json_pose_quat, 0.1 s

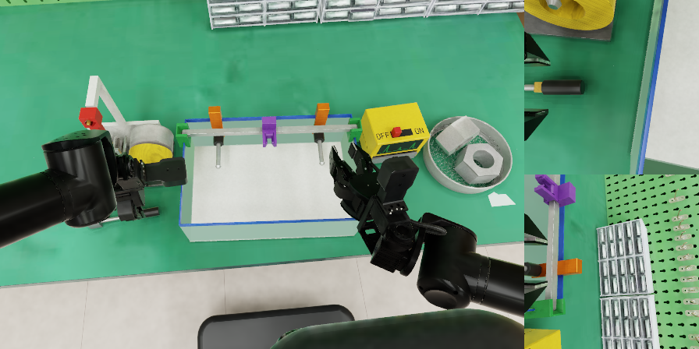R 487 -140 193, 95 16 -26, 12 -98 -13, 35. L 465 304 68, 6 2 -100, -99 -9 -6, 42. Camera 151 58 862, 41 -4 -91, -10 -99 0
{"right": {"position": [0.487, -0.140, 0.193], "rotation": [0.091, -0.794, -0.009, -0.601], "gripper": 0.035}, "left": {"position": [0.465, 0.304, 0.068], "rotation": [0.028, -0.739, 0.673, -0.014], "gripper": 0.042}}

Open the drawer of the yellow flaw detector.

{"right": {"position": [0.486, -0.172, 0.189], "rotation": [0.090, -0.797, -0.012, -0.597], "gripper": 0.034}, "left": {"rotation": [0.028, -0.739, 0.673, -0.015], "gripper": 0.044}}
